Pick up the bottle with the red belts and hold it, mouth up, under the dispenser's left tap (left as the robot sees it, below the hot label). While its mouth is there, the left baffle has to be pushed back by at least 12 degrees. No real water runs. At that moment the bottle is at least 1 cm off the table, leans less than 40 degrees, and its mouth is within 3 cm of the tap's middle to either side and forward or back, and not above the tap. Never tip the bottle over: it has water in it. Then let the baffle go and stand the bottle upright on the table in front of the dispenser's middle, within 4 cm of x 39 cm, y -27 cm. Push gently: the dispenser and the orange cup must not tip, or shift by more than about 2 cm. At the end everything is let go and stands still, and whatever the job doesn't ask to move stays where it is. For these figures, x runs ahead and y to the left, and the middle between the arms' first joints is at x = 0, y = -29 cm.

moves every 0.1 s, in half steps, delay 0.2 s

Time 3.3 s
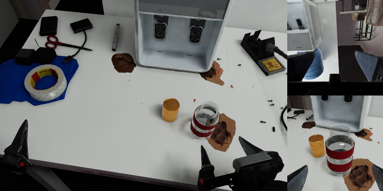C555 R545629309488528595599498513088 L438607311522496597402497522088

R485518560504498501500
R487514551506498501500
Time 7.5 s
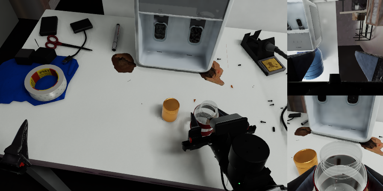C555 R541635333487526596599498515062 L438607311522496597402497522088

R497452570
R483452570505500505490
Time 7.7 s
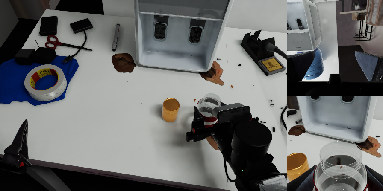C555 R543634338488530595599497513062 L438607311522496597402497522088

R474456574503500506490
R468456577503502506490
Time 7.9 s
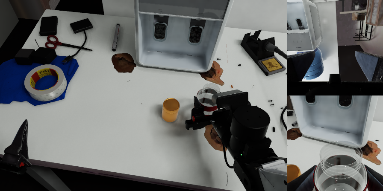C555 R542632346488532594599497513062 L438607311522496597402497522088

R476462554505502505490
R469464549505502505490
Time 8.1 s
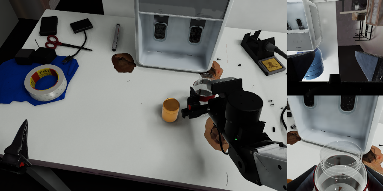C555 R539631353488534593599498514062 L438607311522496597402497522088

R458464557505504505490
R445458564505504507490
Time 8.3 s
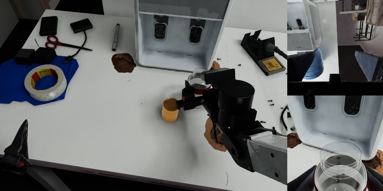C555 R537631356488537592599498514062 L438607311522496597402497522088

R462462544507504507490
R458466535507504507490
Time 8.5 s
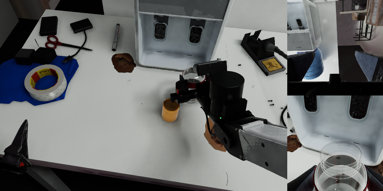C555 R532630362488538592599498514062 L438607311522496597402497522088

R450466534507504505490
R443462533507504507490
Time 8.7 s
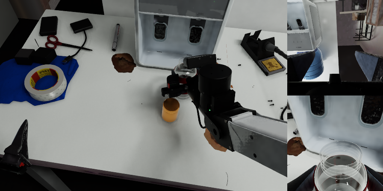C555 R529631364488540591599498513062 L438607311522496597402497522088

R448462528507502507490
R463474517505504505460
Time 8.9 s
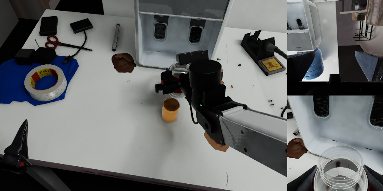C555 R524630366489540591599498513052 L438607311522496597402497522088

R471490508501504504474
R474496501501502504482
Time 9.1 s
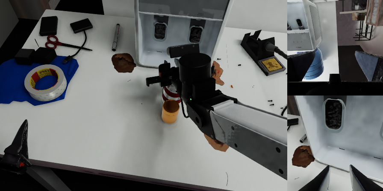C555 R520627368488538592599499513023 L438607311522496597402497522088

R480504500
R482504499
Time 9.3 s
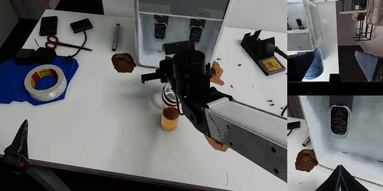C555 R517625369489537592599499512000 L438607311522496597402497522088

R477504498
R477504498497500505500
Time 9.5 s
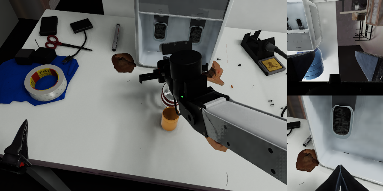C555 R516625369489537592599499512000 L438607311522496597402497522088

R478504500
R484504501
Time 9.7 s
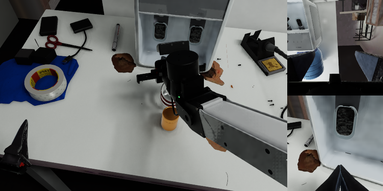C555 R514625369489537592599499512000 L438607311522496597402497522088

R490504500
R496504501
